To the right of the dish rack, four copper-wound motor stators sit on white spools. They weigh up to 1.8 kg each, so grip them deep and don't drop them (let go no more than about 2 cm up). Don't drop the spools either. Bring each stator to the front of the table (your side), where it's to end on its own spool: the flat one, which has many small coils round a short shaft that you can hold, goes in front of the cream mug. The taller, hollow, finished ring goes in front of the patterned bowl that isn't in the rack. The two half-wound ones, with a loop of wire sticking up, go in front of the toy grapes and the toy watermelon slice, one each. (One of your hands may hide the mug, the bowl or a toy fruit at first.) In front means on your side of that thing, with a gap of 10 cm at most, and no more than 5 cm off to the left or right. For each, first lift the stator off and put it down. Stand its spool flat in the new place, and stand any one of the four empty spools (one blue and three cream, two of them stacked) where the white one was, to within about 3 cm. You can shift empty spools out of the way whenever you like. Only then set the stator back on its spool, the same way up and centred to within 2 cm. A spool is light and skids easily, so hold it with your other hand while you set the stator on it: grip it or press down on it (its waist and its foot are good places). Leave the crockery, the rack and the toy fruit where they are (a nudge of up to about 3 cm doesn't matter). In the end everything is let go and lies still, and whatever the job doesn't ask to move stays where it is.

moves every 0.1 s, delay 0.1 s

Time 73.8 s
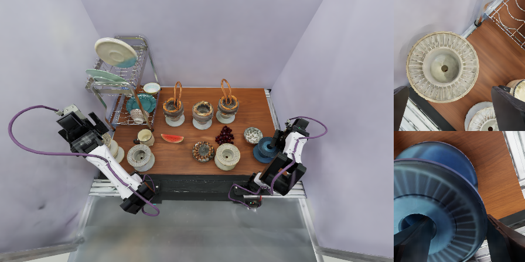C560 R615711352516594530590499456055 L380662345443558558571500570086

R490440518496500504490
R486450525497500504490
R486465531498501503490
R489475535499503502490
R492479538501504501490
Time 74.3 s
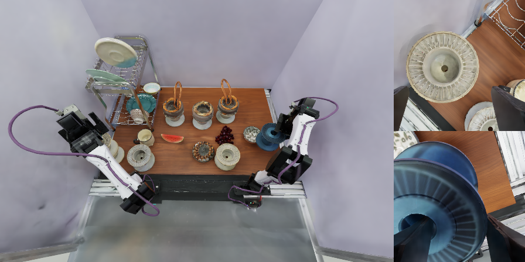C560 R613692364514595529591499459055 L380662345443558558571500570086

R496483527502504500490
R497485530503504499490
R498487533504504499490
R498487544505504498490
R498488536505503499490
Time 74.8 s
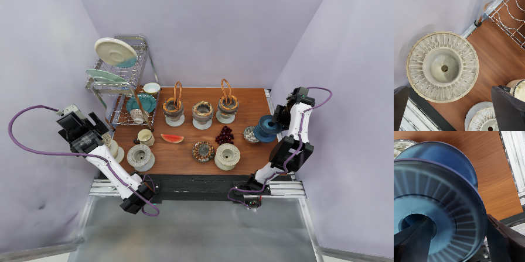C560 R612691377514595528590499457055 L380662345443558558571500570086

R499490537505503498490
R500489540506504498490
R501489548507503497490
R500491539506503498490
R500494538506503498490
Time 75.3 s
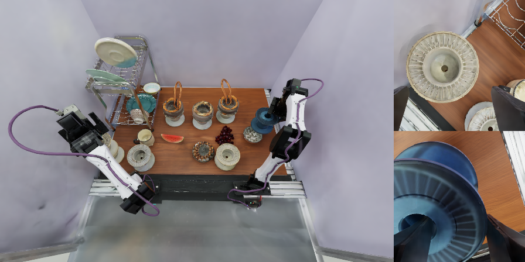C560 R611693391515595529590499456055 L380662345443558558571500570086

R500493540506503498490
R500493549507503497490
R499493539506502498490
R498499535505501498490
R499502534505501498490
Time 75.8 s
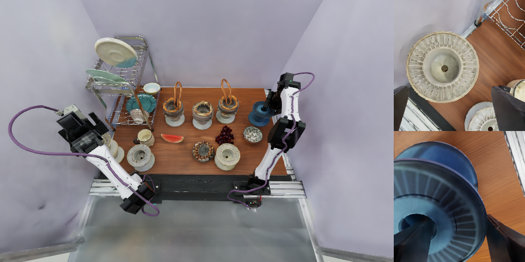C560 R610697405516594530590499455055 L380662345443558558571500570086

R499504542506501498490
R499501535506501498490
R498507533505500499490
R498510531505500499490
R499511534506499499490
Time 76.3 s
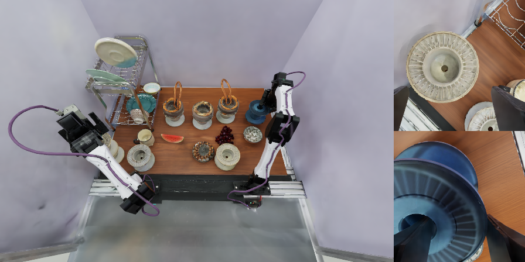C560 R609705415515595529590499456055 L380662345443558558571500570086

R499507530506500499490
R498507524505499499490
R499503520506499499490
R500501519507498499490
R500501518506498499490
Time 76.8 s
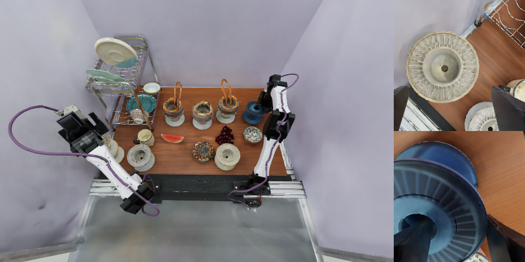C560 R608714422515595528590498457055 L380662345443558558571500570086

R499504514504498499490
R498507510502498500490
R498507508
R498505506503498500490
R499504505503498500490
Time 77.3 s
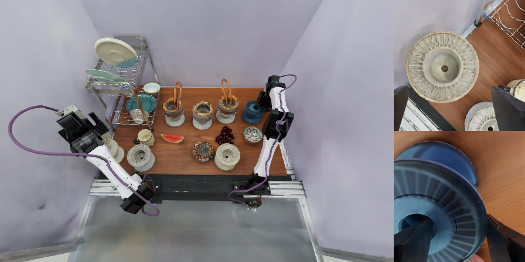C560 R608718425515594530591499458055 L380662345443558558571500570086

R499503505503498500490
R499501505502498500490
R498500502
hold
hold
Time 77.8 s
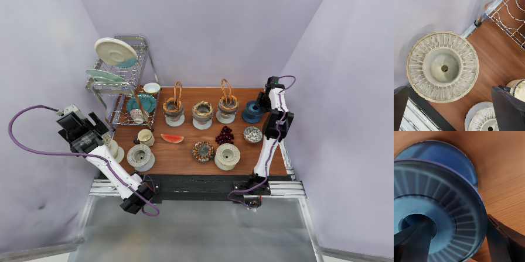C560 R608719426515594532591500458055 L380662345443558558571500570086

hold
R499499500501498499514 L512505502499504499460
R499499500500498500515 L523510503498507498460
R499489500502499499514 L536516503497511497461
R499476501505499498500 L544522502495513496488
R500465502507500497500 L546525500495512495492
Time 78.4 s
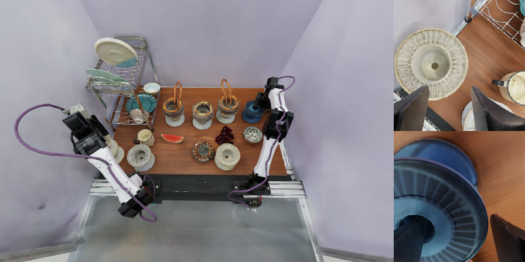C560 R608720426515594532591500459068 L386663347448558563577500563040

R500465502507500497500 L532521498495507496500
R501459502508500497500 L530522497495506496500
R502455501509500496500 L531522497494506496500
R502453501509500496500 L540525499494510496500
R502456500509501496500 L532522497494507496500
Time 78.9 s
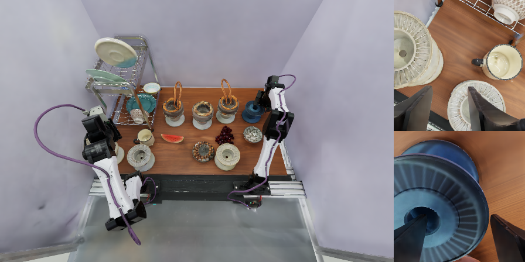C560 R607716426515592535592500460068 L402668349462561569588500548036

R500457496508499496500 L530522495494505497500
R499459492507497497500 L529521495494504498500
R497459489506496497500 L537524497493507498500
R498464491506496497500 L528521496494505498500
R493466483506495498500 L525520496494503499500
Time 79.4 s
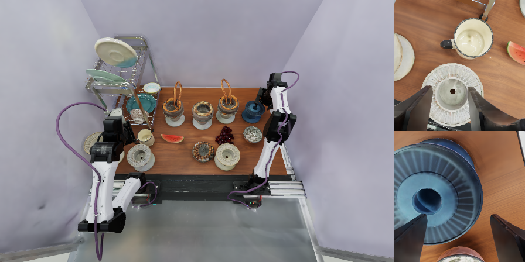C560 R607708425517590540593499462068 L418675350478566572595499530036

R489470474506494498500 L526521497494503500500
R485469468507492499500 L535524499493507500500
R487466478509493499500 L527522498494505500500
R486466481511493499500 L524522499494503501500
R485471479510493499500 L526521499495504501500
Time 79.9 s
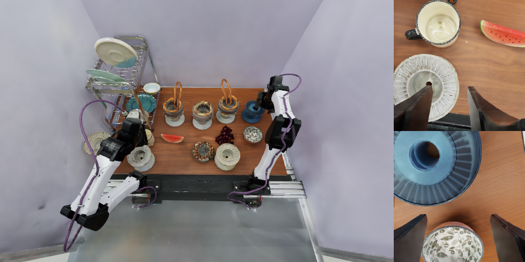C560 R603703413515590541595498469068 L432681350490571570599498516036

R482478470508492499500 L535522501495508501500
R485478477508493500500 L528519502496506501500
R485477478509493500500 L528518504497505501500
R485478478510494500500 L530516505498506500500
R482483470509493500500 L538518505497509500500
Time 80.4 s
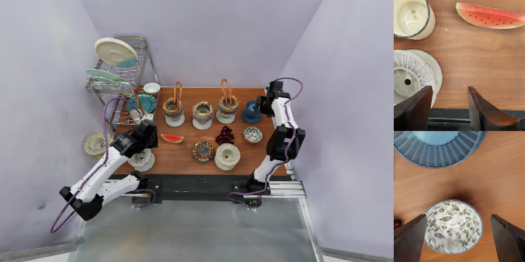C560 R598700401513588546597498476068 L444689350498576565600500503036

R484482477508494500500 L530515504498507500500
R485481478509494500500 L532516504498507500500
R484482477509494500500 L535517504498509500500
R482488469507493500500 L542519503497512500500
R484486475506494500500 L534517503497509500500
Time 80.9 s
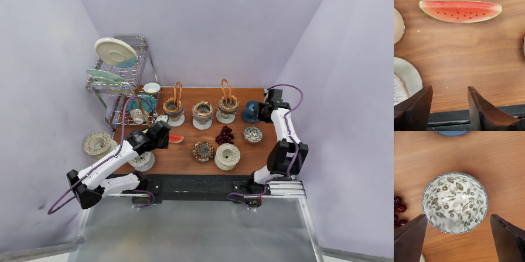C560 R593698391511586550598498482068 L456693351504578562600501491036

R485484476507494500500 L535517502497510499500
R484487473506494501500 L537516502497511499500
R481492465505493501500 L543519501496514500500
R484491472505494501500 L536516501496513500500
R484490472504495501500 L537513502497513500500
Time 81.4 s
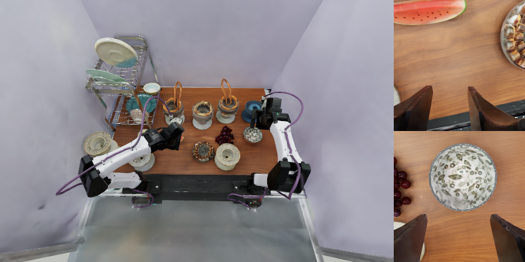C560 R586695377507583556599498490068 L471702352512583555597502476036

R484493471503495501500 L540509503498514499500
R481496464502494502500 L548510504498516499500
R485496469501495502500 L541506504499513498500
R488495475502497502500 L541506504499514498500
R490497480501497501500 L542506504499514498500
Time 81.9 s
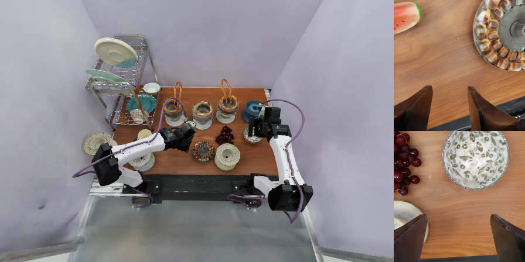C560 R580693366503580560600498497068 L484710353518586548592502461036

R489500478500497501500 L549508505498516499500
R491499482 L541507503498514499500
R495497488 L539508503498514500500
R498498494 L535506502499513499500
R499500496 L537506503499513499500
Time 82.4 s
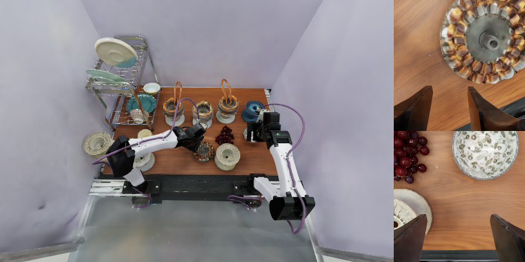C560 R577692361500579562600498502068 L497715355523588541586501448036

R499500497 L534508502499512500500
R500500497 L527505501499511500500
R500499498 L523502501499509499500
L519500500500508499500
L518500500500507499500
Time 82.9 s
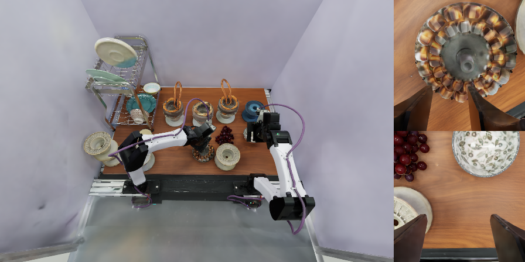C560 R577693360500580561600499501068 L506719356527589536579501439036

L517501500500506499500
R500498501 L516501500500506500500
R500498501 L515500500500506500500
L515500500500506500500
L513499499500505499500
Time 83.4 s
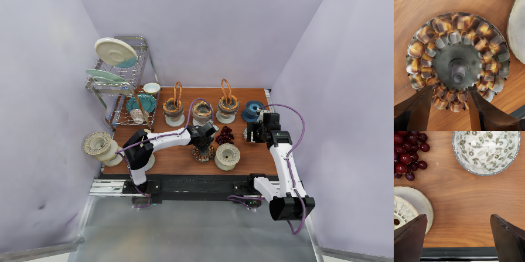C560 R577693360500580560600499500068 L510721357528590534576501435036

L510498498500504499500
L508497497
L507496498
L507496498
L507496498
L506496498
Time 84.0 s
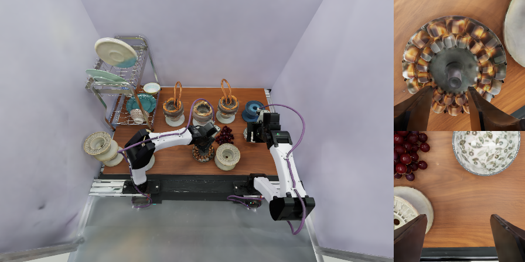C560 R577693360500580560600499500068 L511721357529590533574500433036

L504498499
hold
hold
hold
hold
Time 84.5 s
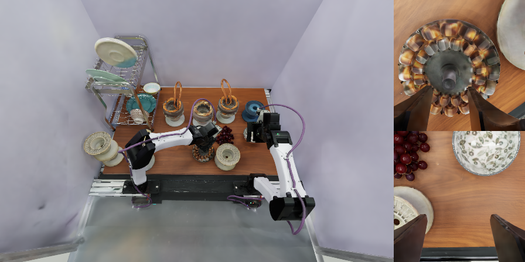C560 R577693360500580560600499500068 L513721356530590533573500432036

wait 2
L497505499498499502500
L495511498497499503500
L494516498495499505500
L493518497495499505500
L493516498495499505500
L493513499495499504500
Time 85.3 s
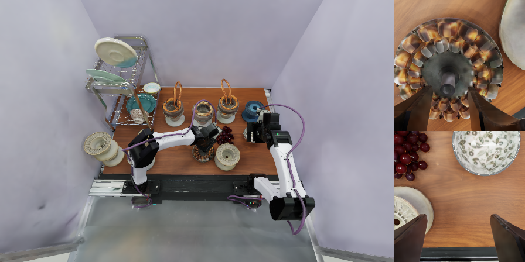C560 R577693360500580560600499500068 L513725356527591530573501432036

L494509499496499504500
L495508500496499504500
L495509500496499504500
L494510500496499504500
L493508499496499504500
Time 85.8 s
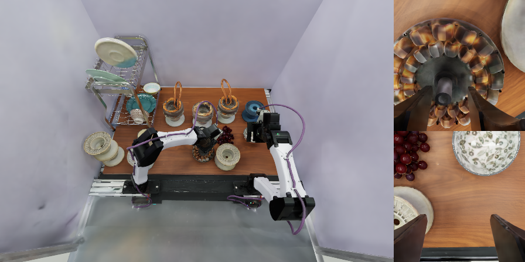C560 R577693360500580560600499500068 L514728355525593527573500431036

L492505500497499503500
L492504500498499503500
L491504500498498503500
L491504500498498503500
L491504500498498503500
L491504500498499503500
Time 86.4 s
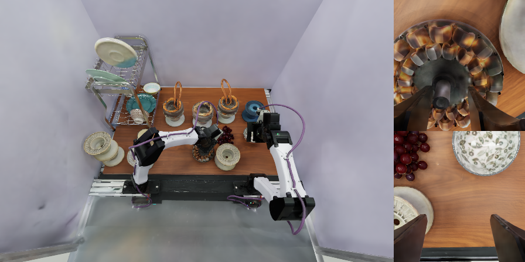C560 R577693360500580560600499500068 L514729355525593526572500431036

L492504499498499503500
L493504499499499503500
L494504498
L495503498
L495503498
